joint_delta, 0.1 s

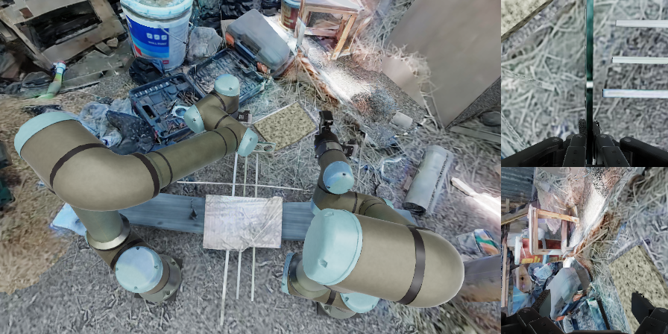R joints 80 -92 146 -210 -79 -94, 517 -208 254, 90 4 -42, -42 -1 -91, 87. L joints 54 -78 108 -119 -87 -127, 507 125 113, -1 6 -100, -100 -4 1, 7. Camera -93 -7 1045, 47 3 -88, 8 -100 1

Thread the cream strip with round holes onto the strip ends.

R500499500500499499501 L496494507496501496493
